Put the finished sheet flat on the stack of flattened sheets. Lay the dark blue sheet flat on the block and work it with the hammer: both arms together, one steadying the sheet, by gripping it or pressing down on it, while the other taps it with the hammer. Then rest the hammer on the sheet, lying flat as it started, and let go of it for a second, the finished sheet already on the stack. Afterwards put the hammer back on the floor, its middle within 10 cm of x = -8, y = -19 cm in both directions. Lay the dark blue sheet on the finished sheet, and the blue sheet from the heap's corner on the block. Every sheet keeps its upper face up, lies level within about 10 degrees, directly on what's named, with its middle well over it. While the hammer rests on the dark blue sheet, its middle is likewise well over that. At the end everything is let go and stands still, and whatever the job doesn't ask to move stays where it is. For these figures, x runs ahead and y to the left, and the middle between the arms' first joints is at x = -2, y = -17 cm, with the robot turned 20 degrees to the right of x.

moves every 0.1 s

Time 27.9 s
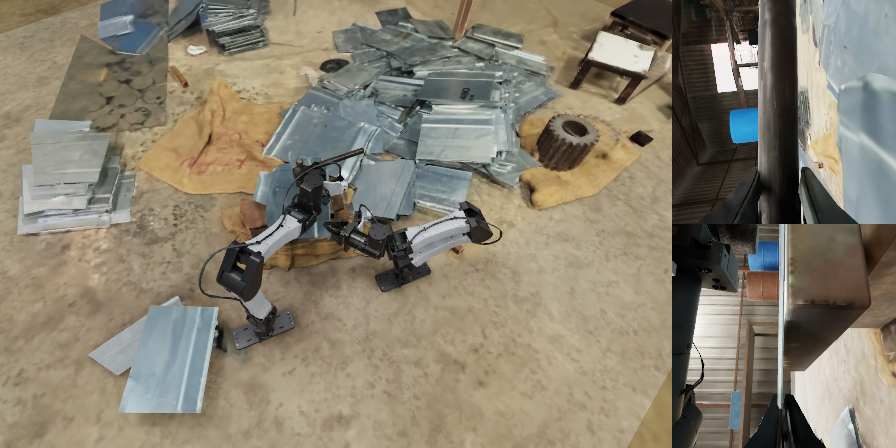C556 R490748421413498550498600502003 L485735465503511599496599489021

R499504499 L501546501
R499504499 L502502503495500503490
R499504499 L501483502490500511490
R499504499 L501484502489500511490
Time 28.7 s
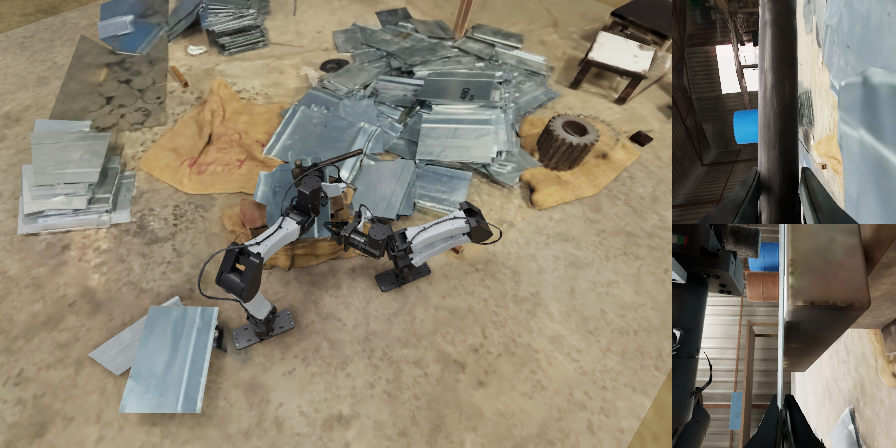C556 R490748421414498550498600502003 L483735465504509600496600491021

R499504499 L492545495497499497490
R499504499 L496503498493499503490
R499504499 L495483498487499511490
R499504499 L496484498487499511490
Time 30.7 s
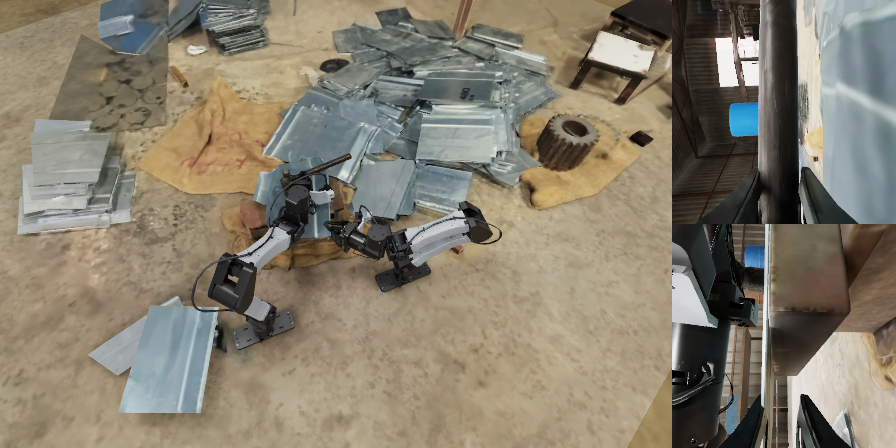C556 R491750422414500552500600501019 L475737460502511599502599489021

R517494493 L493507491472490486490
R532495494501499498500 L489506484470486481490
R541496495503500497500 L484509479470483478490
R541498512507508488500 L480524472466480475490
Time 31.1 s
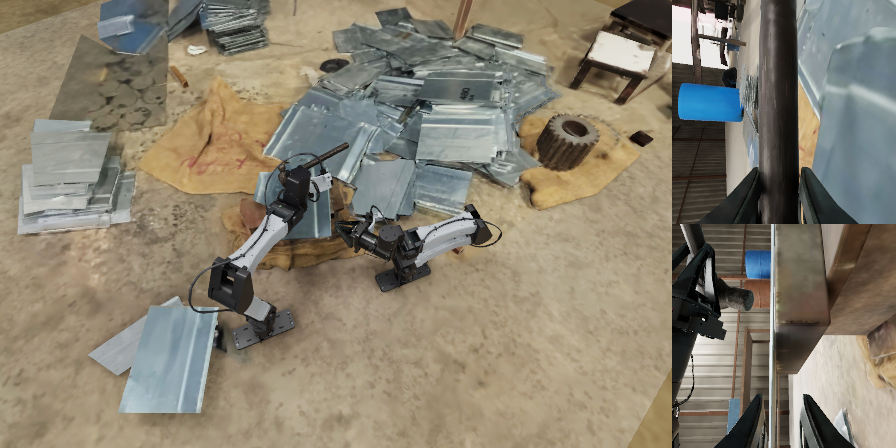C556 R501750422416500554500600501021 L474728458499528596527593473021

R540499531511516481500 L478540466461479474490
R541498543513522474500 L478549462456478472490
R547492547512523473500 L479553459453478471490
R551492542509522471500 L480552460452478470490
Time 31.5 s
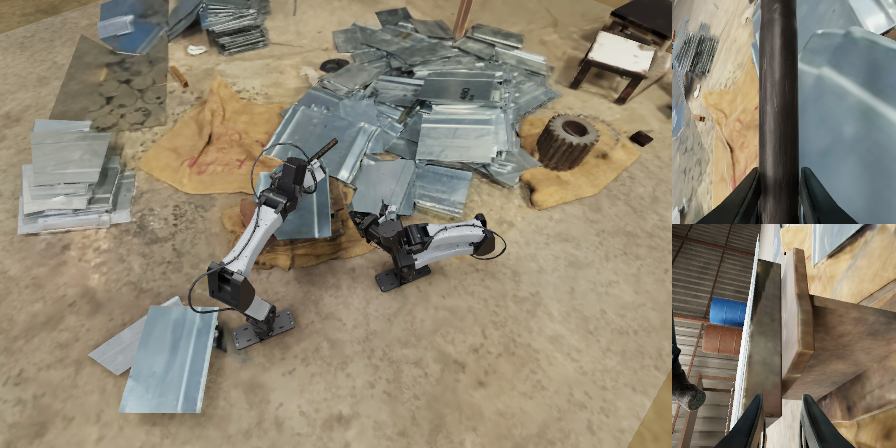C556 R515753437437513576527596507021 L470726450499552585560569459021

R553495538506521470500 L482553459451479469490
R553499531501519469505 L487555461451480468490
R552503526497518469505 L491556463452481468490
R548507519489516471500 L497560469455483471490
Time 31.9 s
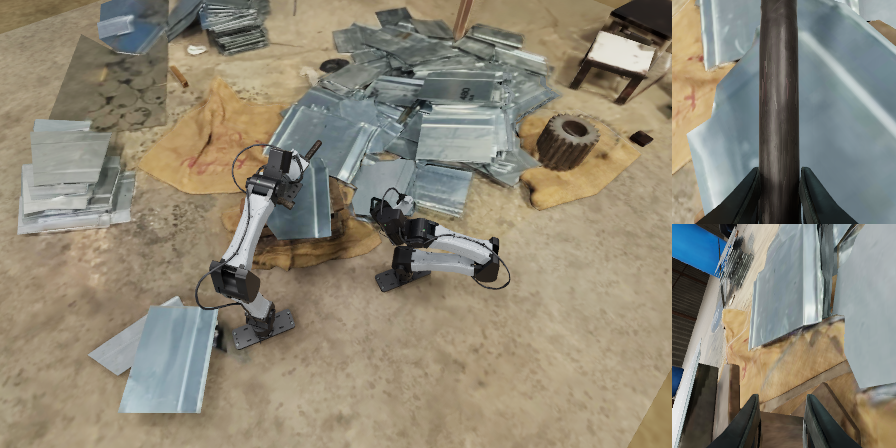C556 R536755451474527593556582492025 L466729445508573568585531457021

R545509516484515475500 L501563473457486474490
R541511515479515482500 L503561476463489481490
R537514515476514489500 L504556478468492486490
R533516518475513499500 L503552478474495492490
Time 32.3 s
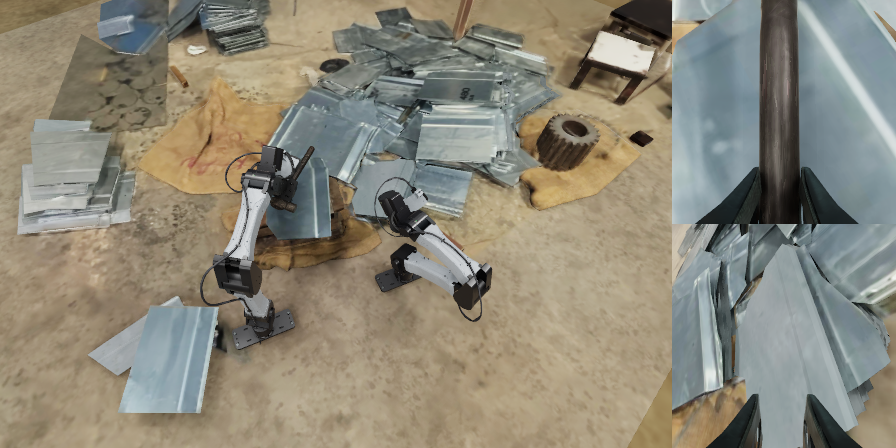C556 R555762457512547587564563457025 L465735445517580558592508462021

R531517522476513508500 L502555478476497496490
R533517528483512518500 L501558478477497499490
R534515535490511524500 L501553478479498499490
R543510540503511529505 L501543478481498499490
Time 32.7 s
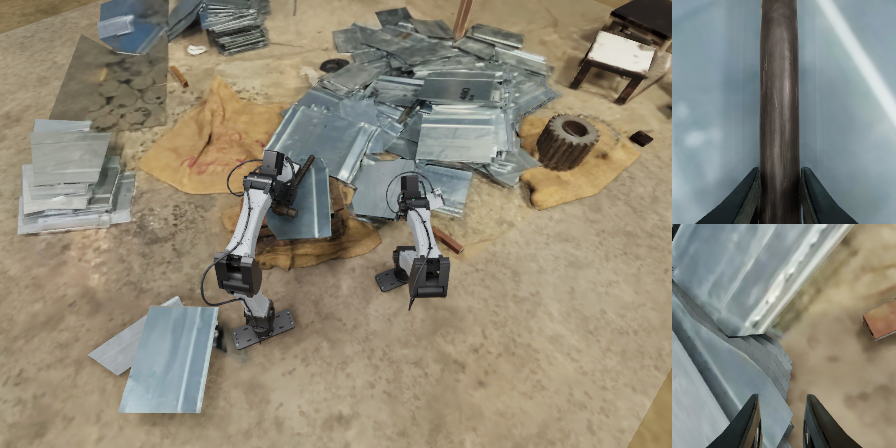C556 R579779459535578552531543415027 L465742444518583552593504462021

R551505546513510530505 L501536478482498499490
R560498543523509527500 L500531477483498499514
R565494540530507521500 L500530477483498499512
R559485535533502513500 L500529476482498499533
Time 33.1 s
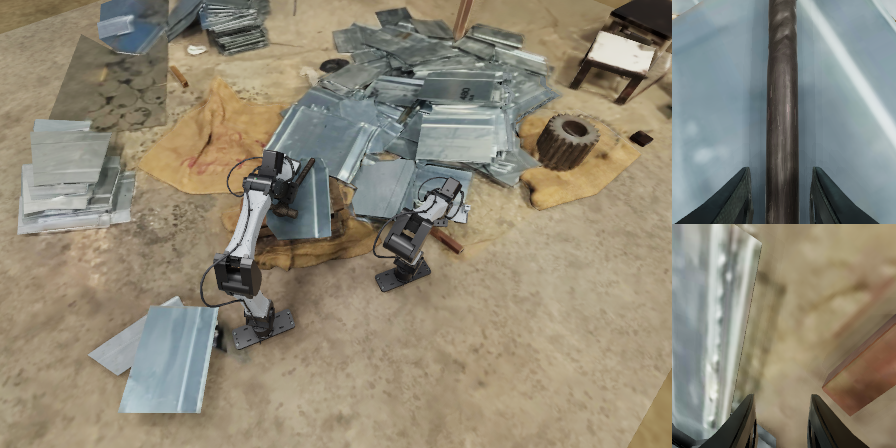C556 R601793458523587543486546413030 L466738447520578559593505462038

R554478532534499505500 L498538469476498500522
R539473530530495499500 L498531476476498502523
R530471528526493496500 L498519484478498503513
R518469529521490493500 L498527482476498503507
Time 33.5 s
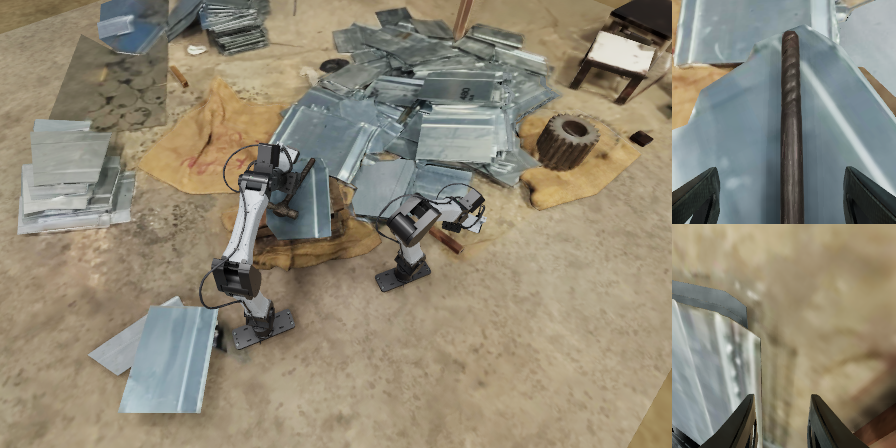C556 R612795459521582553473557422030 L467726450522569569593507463066

R512470527517489492500 L497555476469498505500
R508471526515489491500 L495583471461498506500
R507472524513490491500 L495587471460498507500
R507473523512491492500 L496587471460498507500
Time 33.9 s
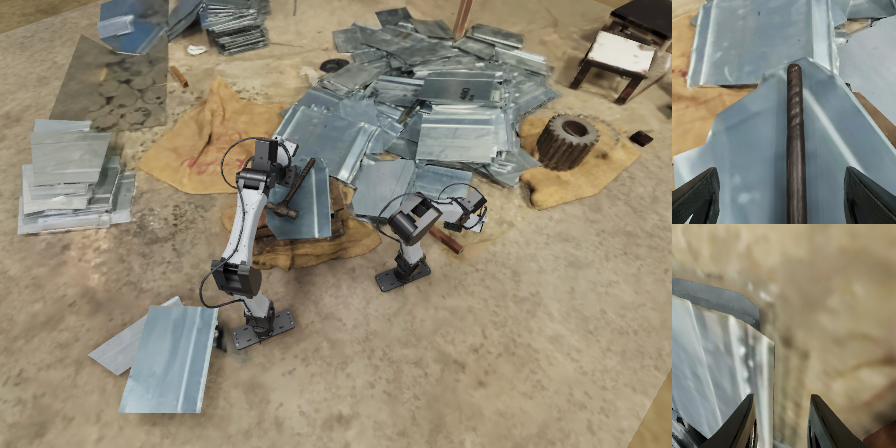C556 R613794460520579557474561425030 L467719451523564574593509464066

R507474522512491492500 L495587471460498507500
R507475520511492493500 L495583470461498506500
R506478517509493494500 L494569467466498506500
R505483512507495495500 L494548466473499505500
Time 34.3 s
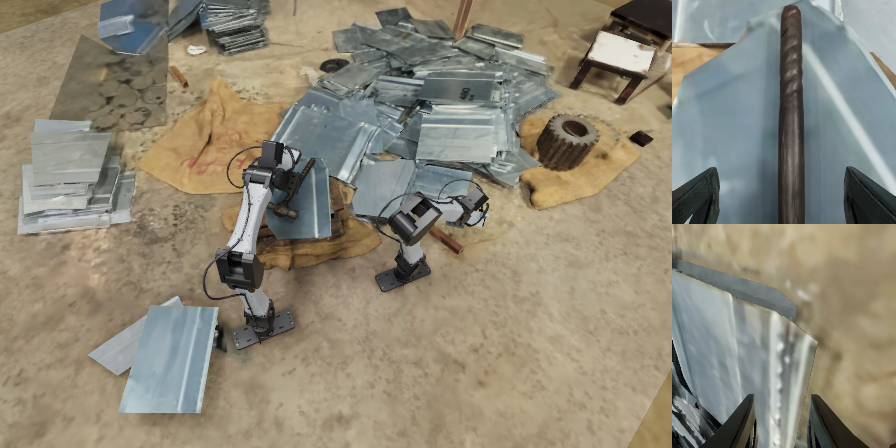C556 R615789465520574564482568429030 L467733452520577561593504464066

R502490506504498498500 L494530466479500504500
R500496502 L494522470483500503500
L494518473485500503500
L495516477488500503500
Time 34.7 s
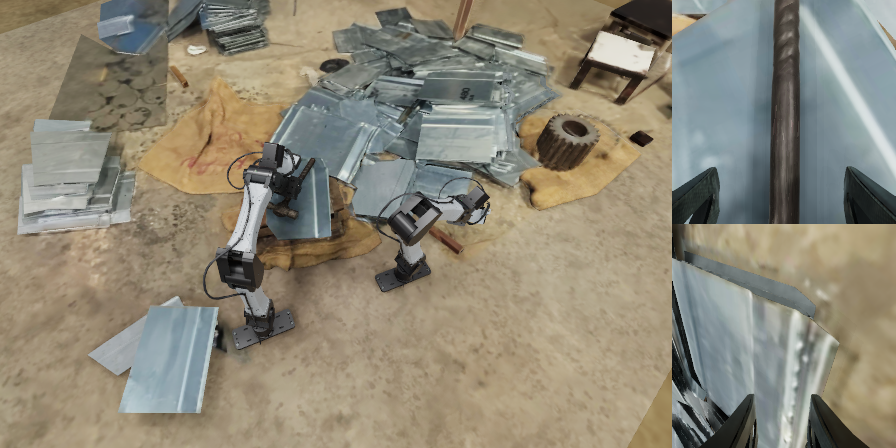C556 R615788466520572567484570430030 L466737448519582554593502464066

L496513481490500502500
L497510485492500502500
L497508488494500501500
L498505491496500501500
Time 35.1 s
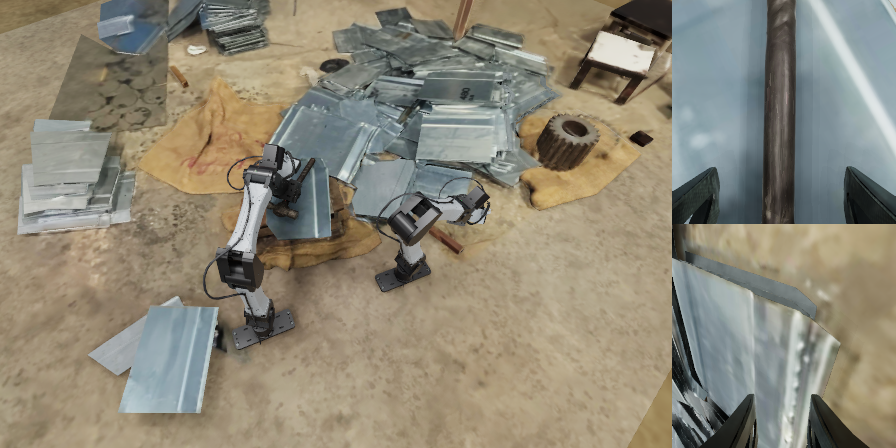C556 R615788466520572567484570430030 L466739445518585550593501464066

L499503495
L500501497
hold
hold
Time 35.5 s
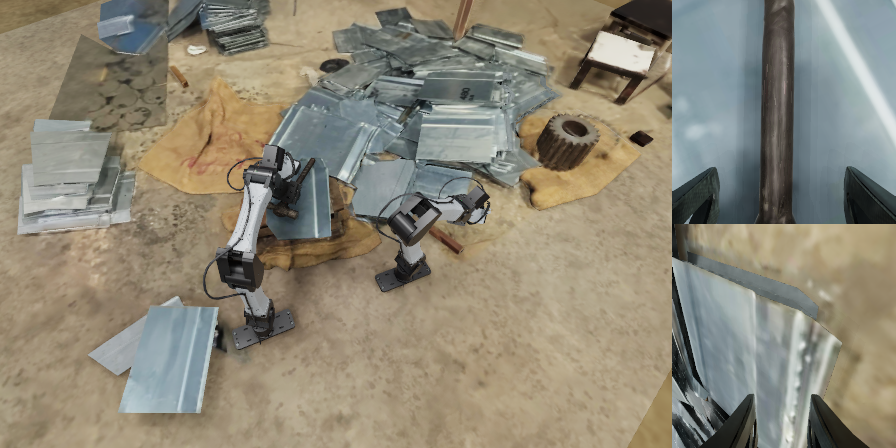C556 R615787466520571567484570430030 L465740444518586547593500464066

R499502499
R499502499
R499502499
R499502499
R500510498 L500502503502501500492
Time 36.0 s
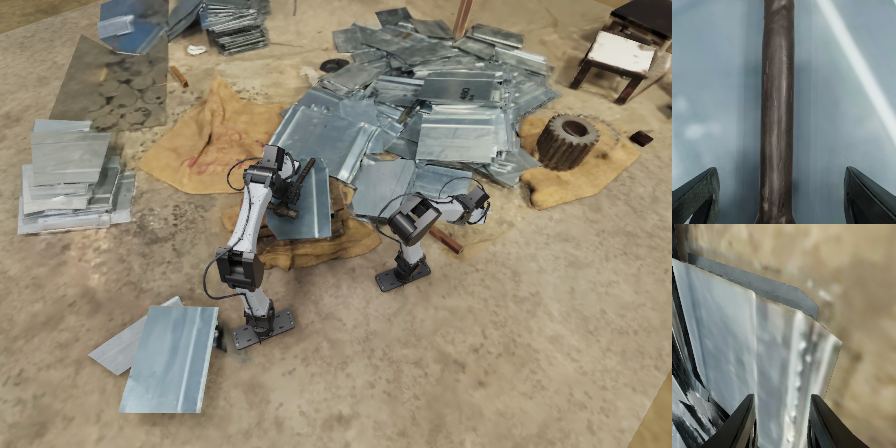C556 R615787466520571567484570431030 L465740444518586547593500464066

R500518498 L501505506503501499492
R501529497 L501509508503501499484
R502541496 L501507511506502499488
R502541496 L501504510507502499487
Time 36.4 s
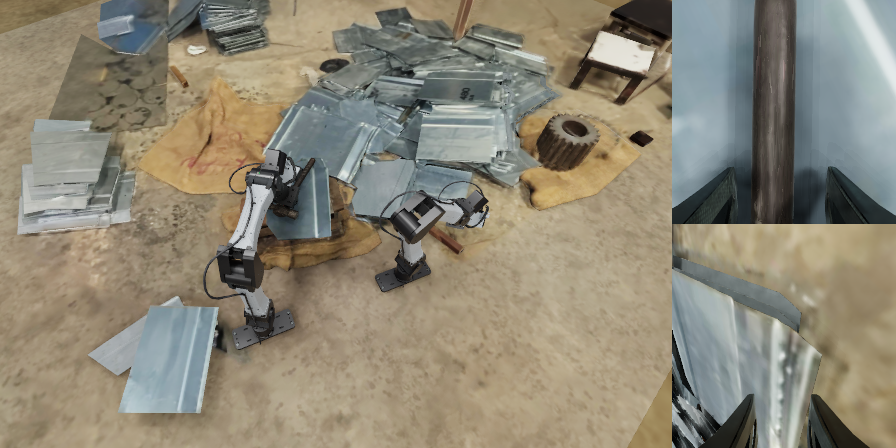C556 R615794465520572566482569430030 L465747443517588543593500464046

R502532498 L501502509507502499493
R503521500501498497500 L501499508505502499460
R502517501501498497500 L501499507503502499460
R500514501500498498492 L501501504501502499480
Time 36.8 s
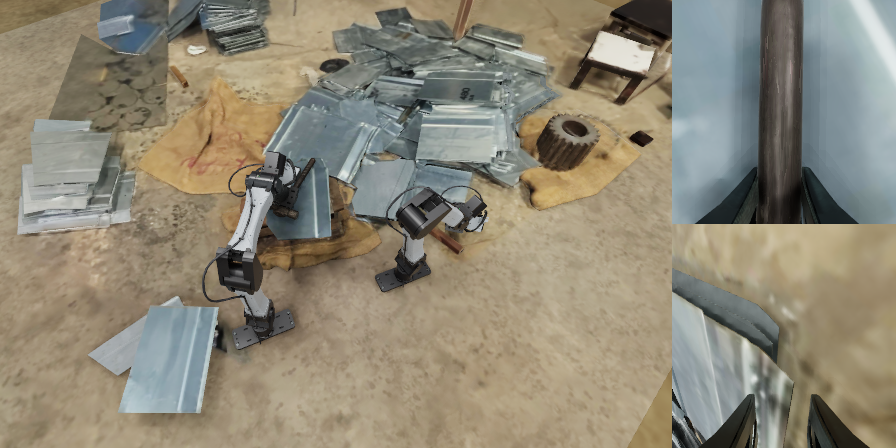C556 R616798465521572566482570431030 L465747443517587546593501464021

R498510502500498499492 L502502502500502499480
R497508503499498500486 L502486501502502499480
R497507504499498501490 L503470501503503498490
R497507502499498501482 L506447501507505497490
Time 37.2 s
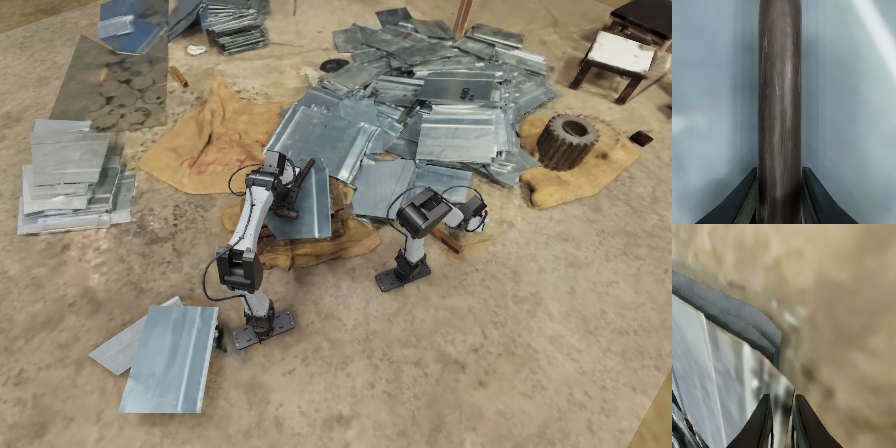C556 R617798465522571567483570431011 L465746442516589543593501464021

R497507503499498501486 L509425503513506495490
R501504500499498501493 L519425490519513493490
R505502496499498501493 L527435474522520492490
R512502490499498501493 L535457446518527492490
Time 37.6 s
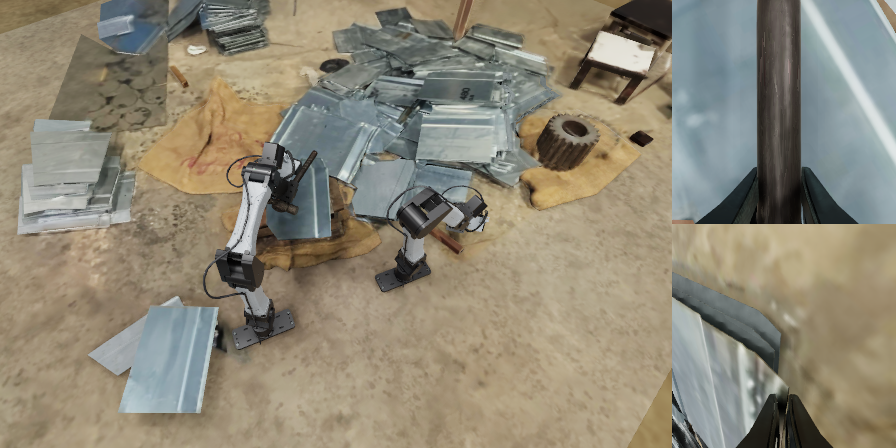C556 R618798465522571567482570431008 L467736438520587545590501457021

R517503484499497501493 L541465425517532491490
R521506479499497500493 L543468416517534489490
R522507476498497500493 L542469417517533488490
R519508478497498500494 L540472429517532488490
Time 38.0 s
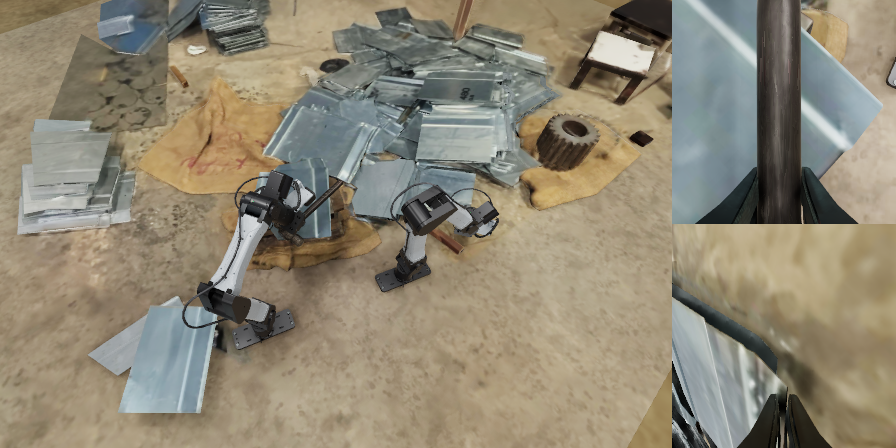C556 R624797461521570569482572433007 L476735412534585540576500435021

R516508482497498500494 L539477440517531487490
R509508488497498500494 L535488453516532487490
R505508491497498500494 L532497461516533487490
R503508493497499500514 L534508475516532487490
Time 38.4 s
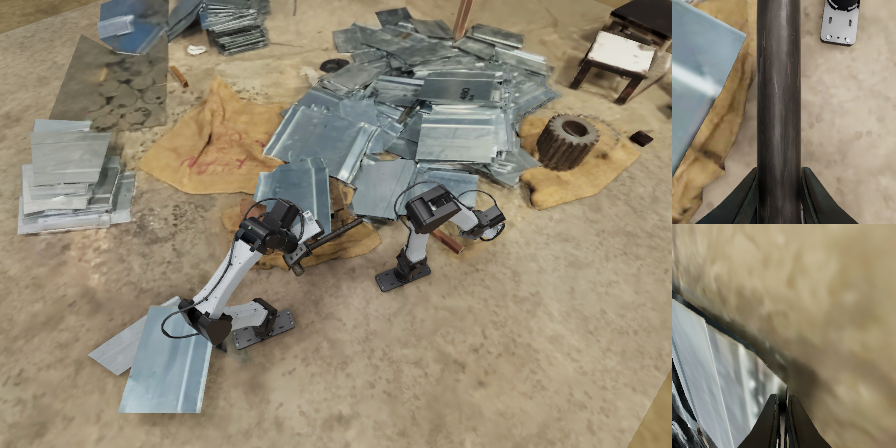C556 R627797458520569569483572433007 L482742389545585528553499415021

R502509494496499500509 L539515486518531485490
R501506493497499500513 L548522493517529484490
R497504493497498501505 L555524497516527483490
R493497487498497502500 L563528495516528482490
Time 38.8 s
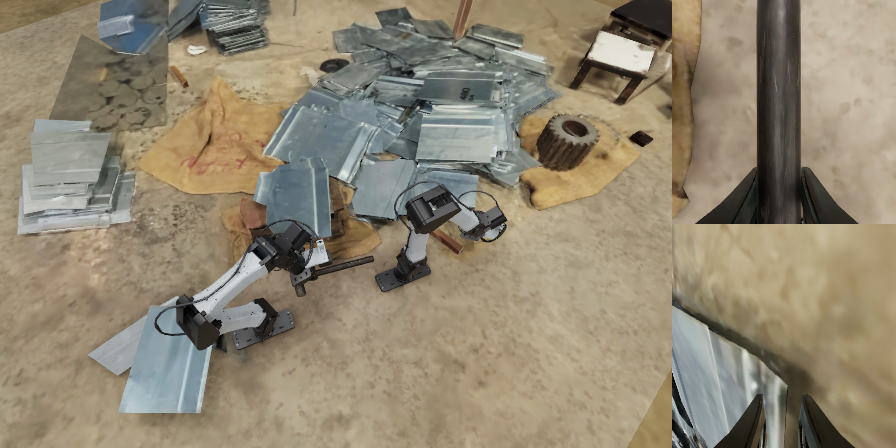C556 R629797456522571567483571431021 L487766378547588512526499404021

R490490482498496503500 L569531494515528480490
R485490484499487504500 L569535492512527481490
R479494491501478506500 L568538491510526483490
R472501498505469509506 L560530495508521483490
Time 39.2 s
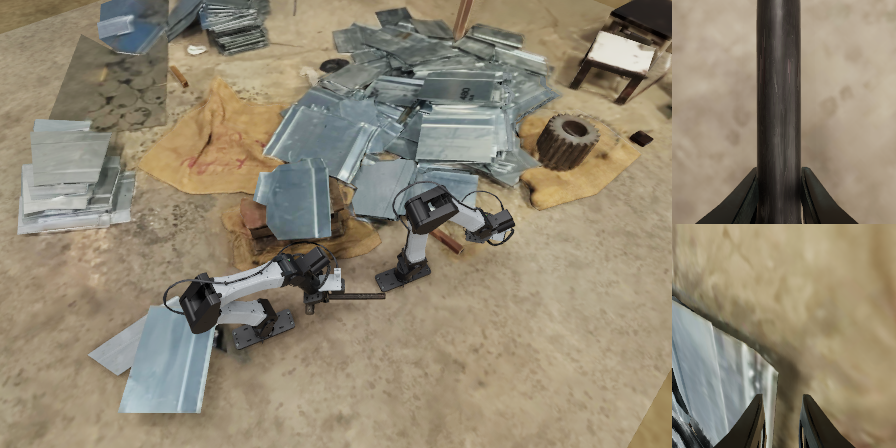C556 R630793450517572567489569428022 L495791370543590498501497400021

R466508501508464512506 L553522497507517483490
R465505502514464513507 L544510503506511482490
R467496504520466511500 L538505506505508482490
R473487505526471509505 L533500507505506484490
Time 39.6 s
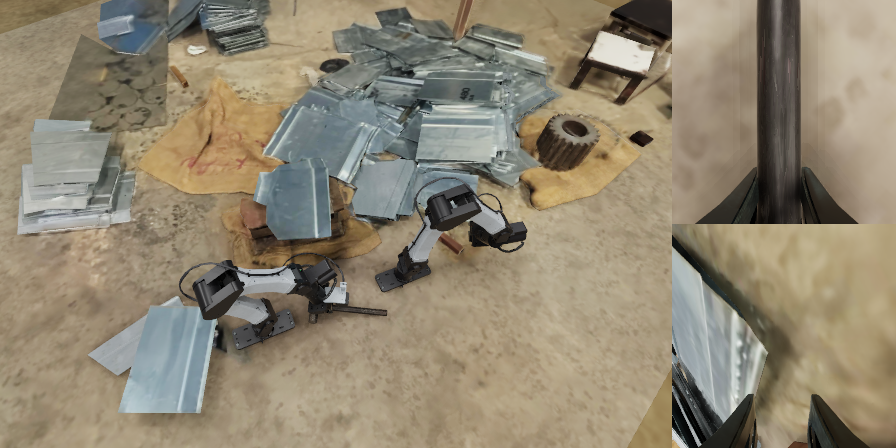C556 R627795450490567574506574433031 L497805368541591495494497400021

R477481505530475508500 L530499506504505485490
R485476505533482506505 L528497505503505487490
R492472504535487506500 L524499503502505488490
R494473504530493505500 L520498502502505490490
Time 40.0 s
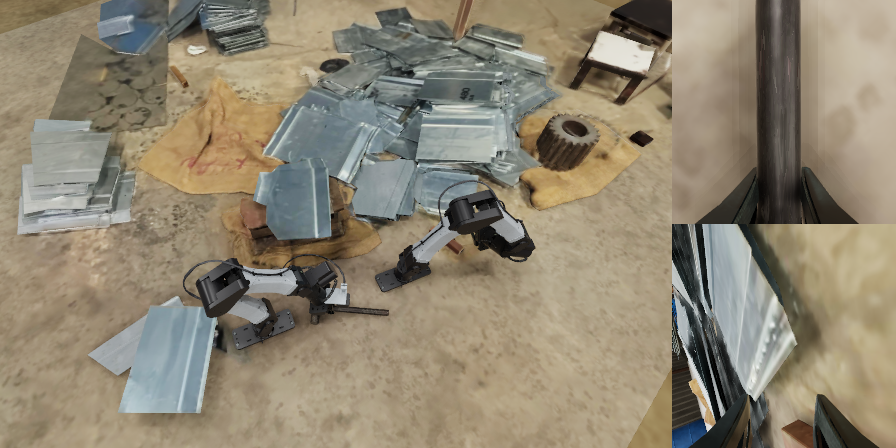C556 R628791449474547584517588456036 L498807368544590496494498400021

R496475504526497505500 L519498502501505491490
R491479505518500506500 L520496502502505490514
R491484505513501508500 L520496502502505490500
R490489505509502509500 L518497501501505491520
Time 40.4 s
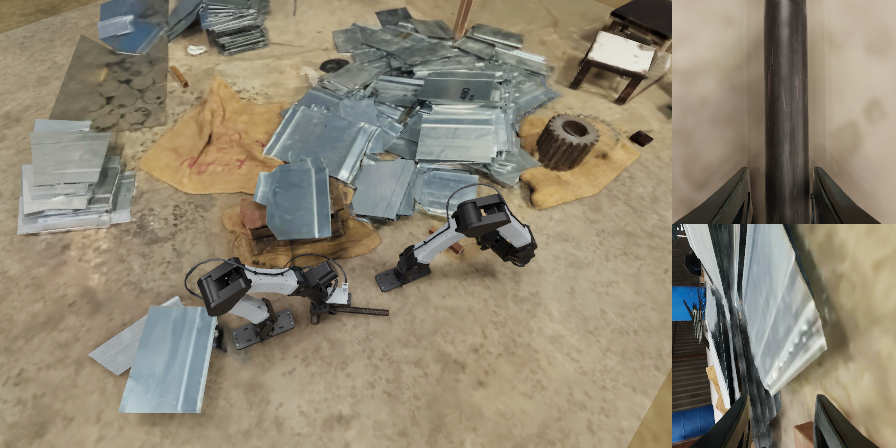C556 R628787450472536589521593469036 L500807369547588496493500400035

R492492504507502510500 L508500497499504496508
R493494503506502510500 L501493494498505499509
R493495503505502510500 L496486492497505501505
R493495502504502509500 L496470493497504500506
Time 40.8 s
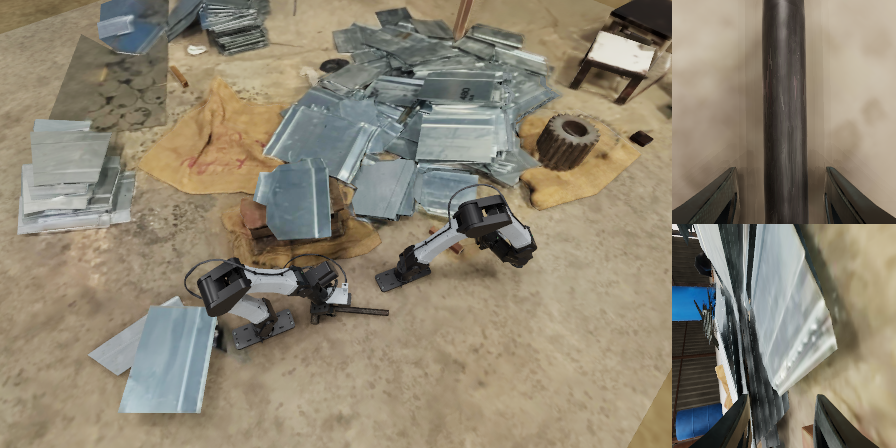C556 R628786450471531590517595473036 L499806369546589496493499400046

R495495501502502507500 L499454496498504498500
R496497501501501505500 L507452499500504495500
R497499500500501504500 L509461500501504495500
R497501500 L504479498499504498500
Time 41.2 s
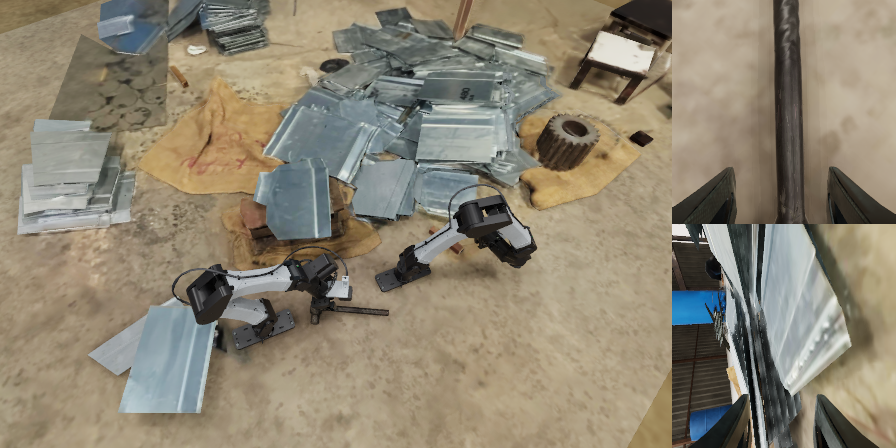C556 R627784451471528591513596474036 L501794369550587497492501400049

R498502500 L502488497499504499500
R498502499 L502490498499504498500
R498502499 L504490499499504497500
R498502500 L506489499500504496500
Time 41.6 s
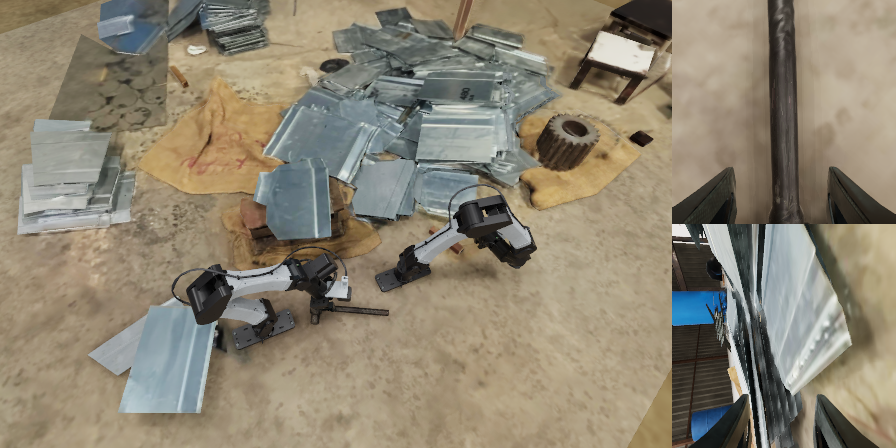C556 R627784451471528591513596474036 L500794369548588496492500400049

R499502500 L506489499500504496500
L506490500500503497500
L504492500500502498500
L502496500
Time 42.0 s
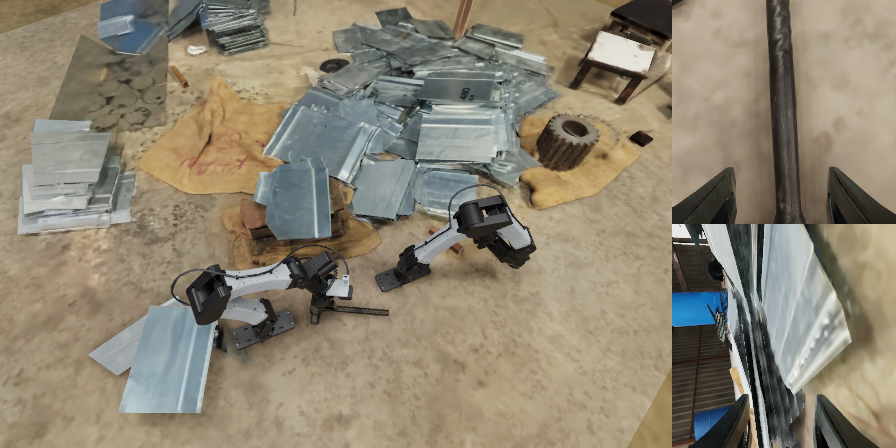C556 R626785451471528591511596474036 L502791369551586495489501401049

hold
hold
hold
hold
R502509502501499497500 L501498504504501499500
